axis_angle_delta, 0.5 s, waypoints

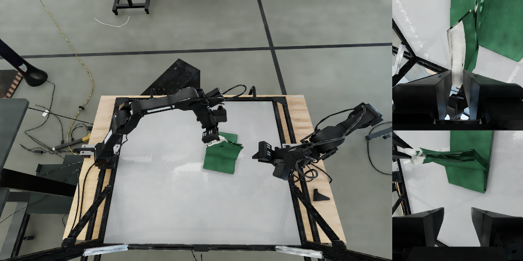R -41 -227 197, 11 66 -74, -10 -73 -67, 37. L 60 -73 176, -45 -48 -75, 88 -9 -47, 12. Camera -248 7 915, 42 2 -91, 0 -100 -2

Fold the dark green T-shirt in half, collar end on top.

right position: 0.0 0.0 0.0; rotation: -0.93 0.36 0.02 0.2; gripper: 3.8
left position: 2.4 -0.5 -1.9; rotation: 0.17 0.82 0.54 4.0; gripper: 0.0
